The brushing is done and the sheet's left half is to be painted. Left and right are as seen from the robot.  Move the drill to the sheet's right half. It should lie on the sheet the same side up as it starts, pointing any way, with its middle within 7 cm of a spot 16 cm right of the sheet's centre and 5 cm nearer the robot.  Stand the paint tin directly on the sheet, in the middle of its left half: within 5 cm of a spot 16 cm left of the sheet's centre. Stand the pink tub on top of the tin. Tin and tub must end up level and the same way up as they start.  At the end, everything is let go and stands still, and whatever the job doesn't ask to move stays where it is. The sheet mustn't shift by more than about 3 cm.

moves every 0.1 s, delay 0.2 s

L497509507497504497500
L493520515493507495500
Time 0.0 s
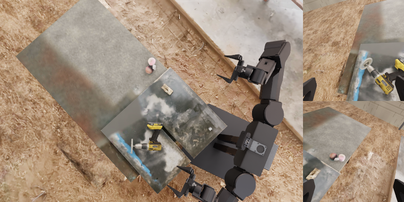C583 R592762327416534541534473590099e685775351 L526763189415535540551530581099e565776101

L486535523489510490493
L482544531486514487493
L479550535484516485491
L478549534484515485495
L477551534484515485493e472494526
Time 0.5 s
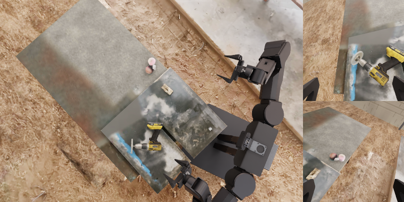C583 R592762327416534541534473590099e685775351 L523773198426548547565536567092e562776103

L478552534484516485500e471493530
L478551530483514486495
L478546531485514486500
L480553530484514485500
L479559527483513485500
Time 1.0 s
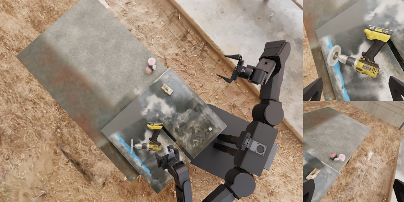C583 R592762327416534541534473590099e685775351 L514798217457577547590534527082e547775118

L484556521485513486500
L486554517486512487500e479498541
L489545509488508490500e485495532
L489533505490505494500
L493510504497503497500
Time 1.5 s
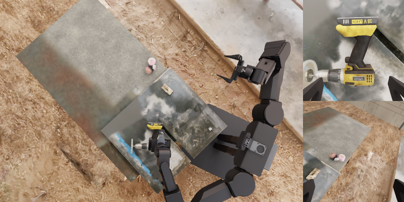C583 R592762327416534541534473590099e685775351 L509825228487594531599516494081e535777136

L496504501
L499503499
L501503499
L501503499
L501503499
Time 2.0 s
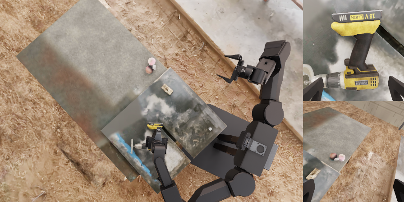C583 R592762327416534541534473590099e685775351 L507829230491596527599512490081e533776142

L501503500
L501503500
L500503499
L500503500
L500503499
L500502499
L500502499
L499513503
L498524507
L498542511
L500556513
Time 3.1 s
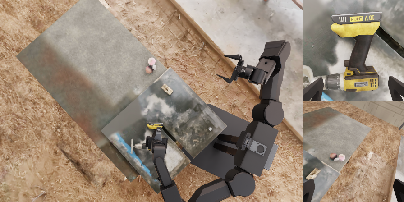C583 R592762327416534541534473590099e685775351 L506830231491596528599512490081e532777143

L502559507497501498500
L501556502
L500544499
L501535498
L500523500
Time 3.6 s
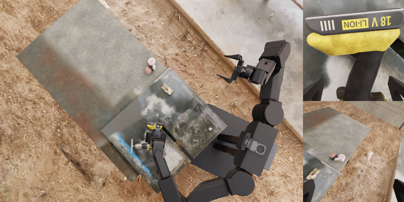C583 R592762327416534541534473590099e685775351 L506852235491596528599512489081e530786149

L501518500
L501512499499500500460
L501508499499500500460
L501506499499501500460
L500505499499500500460
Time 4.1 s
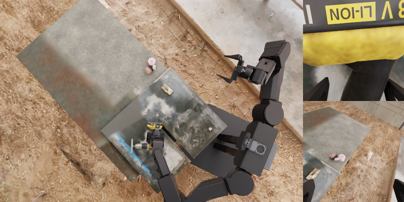C583 R592762327416534541534473590099e685775351 L506860235492596527599512490057e529790150

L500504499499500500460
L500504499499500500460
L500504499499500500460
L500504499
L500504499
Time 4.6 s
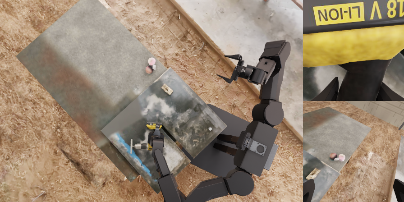C583 R592762327416534541534473590099e685775351 L506860235492596527599512490043e529790150

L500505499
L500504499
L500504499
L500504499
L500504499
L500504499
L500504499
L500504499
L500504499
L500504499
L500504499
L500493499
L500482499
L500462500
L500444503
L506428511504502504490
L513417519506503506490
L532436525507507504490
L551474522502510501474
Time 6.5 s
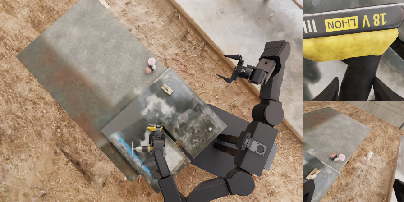C583 R592762327416534541534473590099e685775351 L508851233495598520599507490043e529785150

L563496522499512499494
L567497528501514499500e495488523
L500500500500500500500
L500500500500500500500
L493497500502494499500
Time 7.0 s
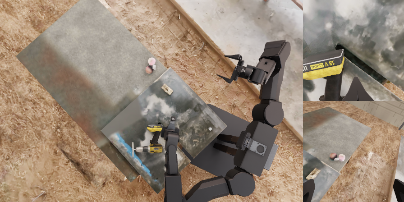C583 R592762327416534541534473590099e685775351 L528835245495596527597511479000e529778154

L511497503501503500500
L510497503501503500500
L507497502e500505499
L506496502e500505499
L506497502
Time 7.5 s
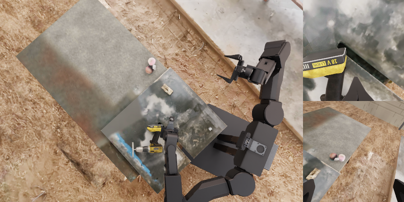C583 R592762327416534541534473590099e685775351 L526835245494596527598511484000e529777154

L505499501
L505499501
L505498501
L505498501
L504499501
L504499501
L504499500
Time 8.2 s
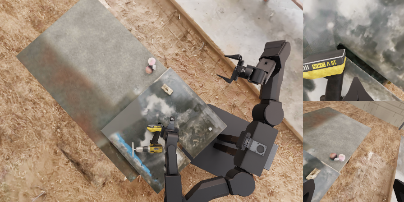C583 R592762327416534541534473590099e685775351 L526835245494596528598511484000e529778154

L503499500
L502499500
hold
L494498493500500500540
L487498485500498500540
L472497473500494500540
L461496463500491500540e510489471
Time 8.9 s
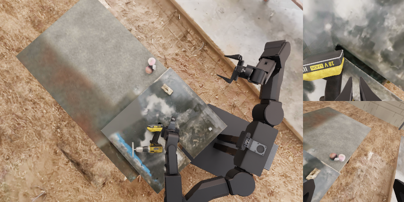C583 R592762327416534541534473590099e685775351 L527834245495596528598511481019e529778153

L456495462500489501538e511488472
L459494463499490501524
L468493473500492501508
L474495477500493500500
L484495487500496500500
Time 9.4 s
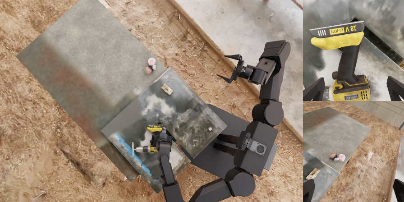C583 R592762327416534541534473590099e685775351 L515834231492596526599511488078e532776143

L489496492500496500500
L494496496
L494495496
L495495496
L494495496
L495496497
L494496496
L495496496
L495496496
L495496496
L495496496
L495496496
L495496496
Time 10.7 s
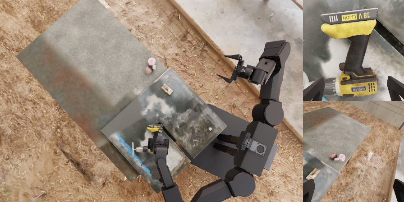C583 R592762327416534541534473590099e685775351 L510834227491596525599511492079e534776140

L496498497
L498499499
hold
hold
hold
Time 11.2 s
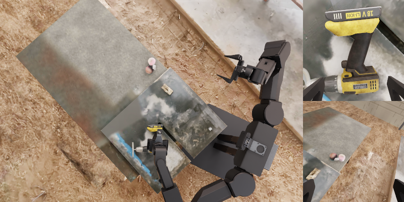C583 R592762327416534541534473590099e685775351 L508833226491596526599511493079e534775140

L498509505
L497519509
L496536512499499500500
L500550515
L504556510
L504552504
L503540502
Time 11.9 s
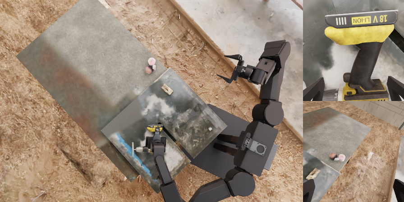C583 R592762327416534541534473590099e685775351 L505842229489596527599513496079e532779143

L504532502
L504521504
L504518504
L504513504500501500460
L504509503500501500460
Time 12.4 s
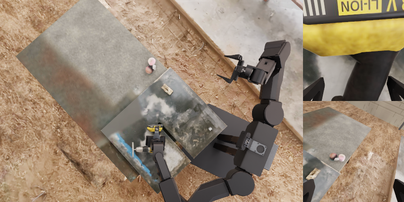C583 R592762327416534541534473590099e685775351 L505858230490596526599512496079e530786147

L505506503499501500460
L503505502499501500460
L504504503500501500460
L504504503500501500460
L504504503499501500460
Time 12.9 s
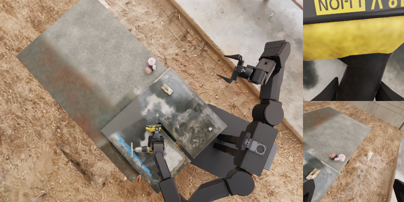C583 R592762327416534541534473590099e685775351 L505860230490596527599512496043e530787147

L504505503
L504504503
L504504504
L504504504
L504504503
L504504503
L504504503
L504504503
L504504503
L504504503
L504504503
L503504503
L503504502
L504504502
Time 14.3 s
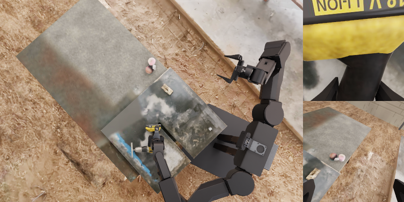C583 R592762327416534541534473590099e685775351 L505860230489596526599512497043e530787147

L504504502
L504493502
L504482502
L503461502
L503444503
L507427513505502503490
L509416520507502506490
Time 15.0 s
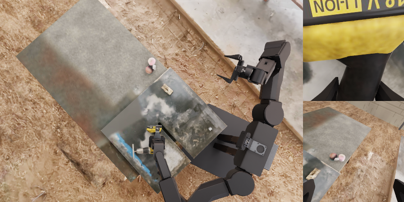C583 R592762327416534541534473590099e685775351 L508858228494598519600507496043e530785148

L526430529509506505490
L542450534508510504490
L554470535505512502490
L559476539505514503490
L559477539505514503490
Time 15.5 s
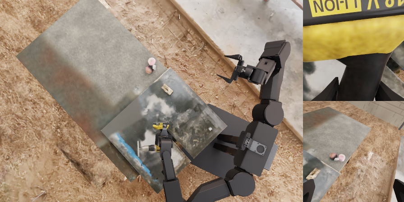C583 R592762327416534541534473590099e685775351 L520840235494597521599508492043e530777149

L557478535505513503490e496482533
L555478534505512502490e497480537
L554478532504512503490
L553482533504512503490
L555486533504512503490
